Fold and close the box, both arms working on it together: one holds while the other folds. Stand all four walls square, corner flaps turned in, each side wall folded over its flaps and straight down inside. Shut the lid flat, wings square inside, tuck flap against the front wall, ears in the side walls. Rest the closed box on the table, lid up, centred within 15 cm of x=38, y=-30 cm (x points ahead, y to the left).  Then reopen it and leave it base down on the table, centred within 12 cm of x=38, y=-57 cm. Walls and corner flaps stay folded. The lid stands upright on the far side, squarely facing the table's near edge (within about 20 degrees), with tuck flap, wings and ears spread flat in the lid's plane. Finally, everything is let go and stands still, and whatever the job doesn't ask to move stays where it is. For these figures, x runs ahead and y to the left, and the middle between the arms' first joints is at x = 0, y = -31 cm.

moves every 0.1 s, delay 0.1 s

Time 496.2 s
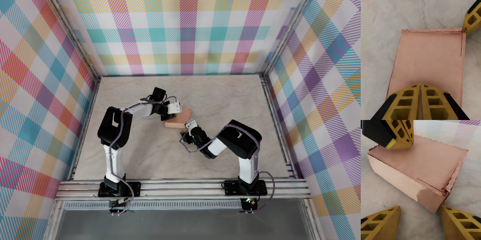C559 R506736376457550575587499550051 L492728395558578523508523403000

R496501499
R496501498
R496501497
R496501497
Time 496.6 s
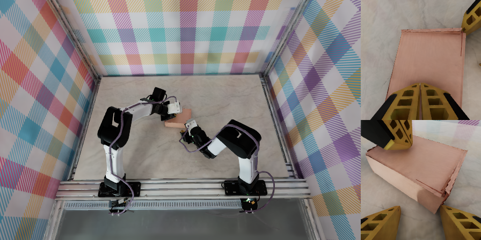C559 R506736376458550576587498549051 L492728395558578523508523403000

R496501497
R497501497
R497501497
R498501497
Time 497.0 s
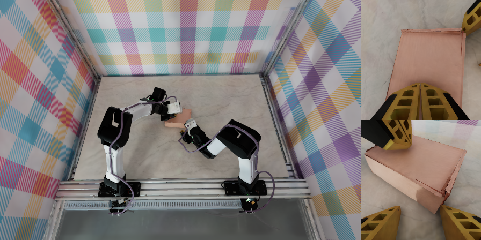C559 R506736376459550576588498548051 L492728395558578523508523403000

R498501497
R500500500500500500500
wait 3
R499500500
R498500500
R498500499
R498499497
R497499496
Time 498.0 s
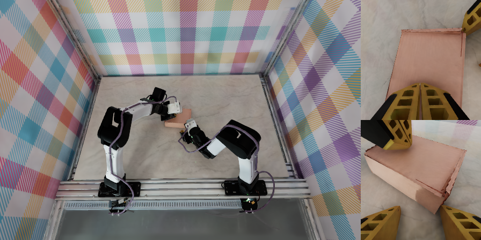C559 R506736376460550577588498547051 L492728395558578523508523403000

R497499495
R497498494
R498497494
R498497494
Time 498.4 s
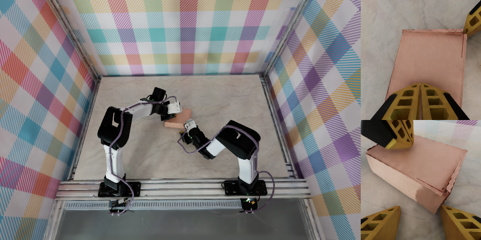C559 R506736375460550577588497547051 L491728395558578523508523403000

R499496494
R499495493
R499494493
R499493492 L500502499
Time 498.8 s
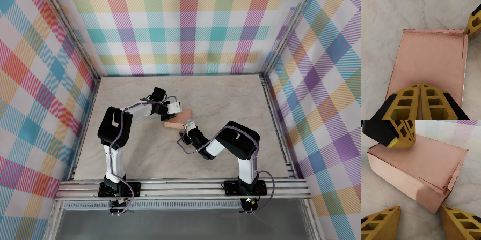C559 R505737375461550577588497547051 L491728395558578523508523403000

R499491492
R499491493
R500491495
R500491496
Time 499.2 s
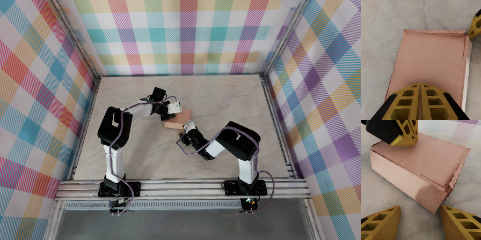C559 R505737374461551577588496547051 L491728395558578523508523403000

R501492496 L500502499
R501491497
R501492497
R501493499
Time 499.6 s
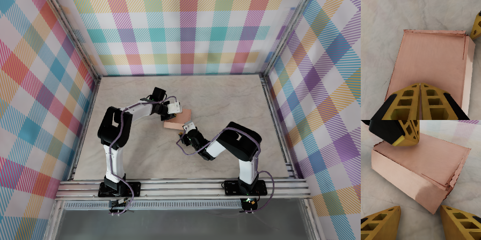C559 R505736373460551576588497548051 L491728395558578523508523403000

R501496501 L500502499
R501497502
R501498502
R501498502
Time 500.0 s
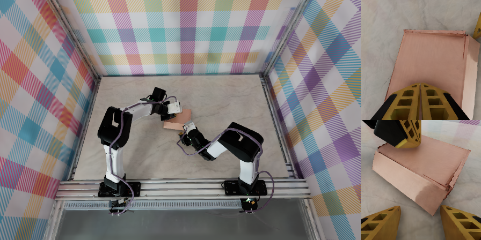C559 R505735372459551576587498549051 L491728395558578523508523403000

R501498502 L500502499
R501498502
R501498502
R501498502 L500502499
R501499502
R501499502
R500499502
R500499501 L500502499
R499498500
R499498500
R499497499 L500502499
R499496499
R499495498
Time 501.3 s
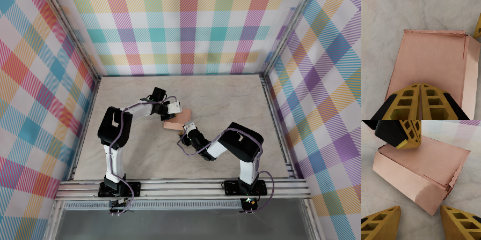C559 R505735372459551576587498549051 L491728395558578523508523403000

R498494497
R497494496 L500502499
R498496495 L500502499
R498498494 L500502498
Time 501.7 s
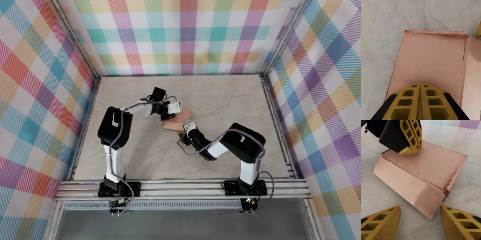C559 R504732372458549576587499549051 L492728395558578523508523403000

R500501495 L500502498
R502504495498501497500 L500502498
R504506496497502496500 L500502498
R504508496497502496500 L500502499
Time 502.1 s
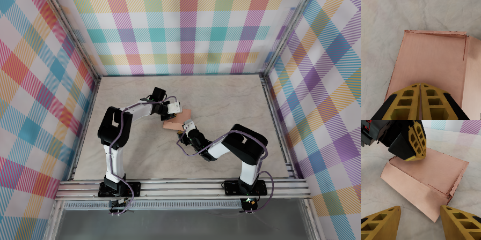C559 R502729371456546577587500550051 L492728395558578523508523403000

R505509496497502495500 L500502499
R506511496496502495500 L500502498
R506511496496502495500 L500502498
R506511496496502495500 L500502498
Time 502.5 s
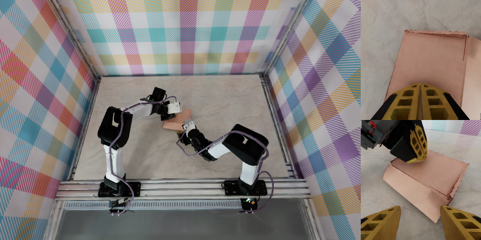C559 R502729371455546577587500550051 L492728395558578523508523403000

R506511497497502495500 L500502498
R505508498498502496500 L500502498
R504505500499502497500 L500502498
R503503501 L500502498
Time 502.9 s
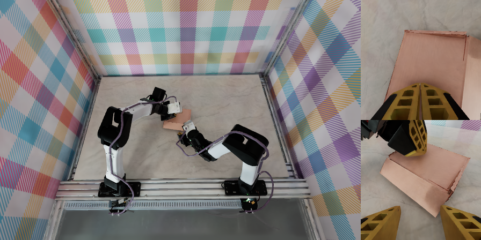C559 R503731370458550576587499550051 L492728395558578523508523403000

L500502498
L500502498
L500502498
L500502498
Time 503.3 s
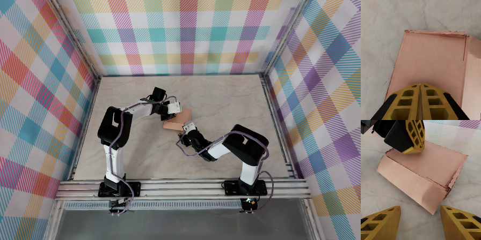C559 R504731370459550576587498549051 L492728395558578523508523403000

R499499501 L500502498
L500502498
L500502498
L500502498
L500502498
R498499501 L500502498
L500502498
L500502498
L500502498
L500502498
L500502498
R501498500503496494500 L500502498
R503496499507492488500 L500502498
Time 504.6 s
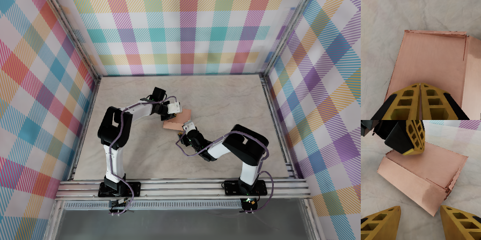C559 R504731370459550576587498549051 L492728395558578523508523403000

R501496500508489482500 L500502498
R499495500509488479500 L500502498
R497495501508487477500 L500502498
R495494501508487477500 L500502498
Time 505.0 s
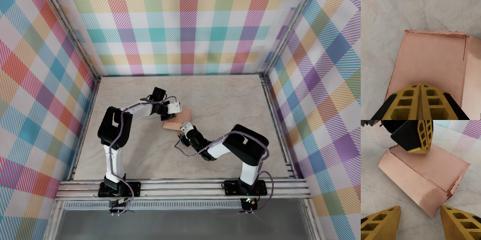C559 R503731371459551576581483555051 L492728395558578523508523403000

R496496500508486476500 L500502498
R497497499508486475500 L500502498
R498498499508486475500 L500502498
R497497500508487475500 L500502498
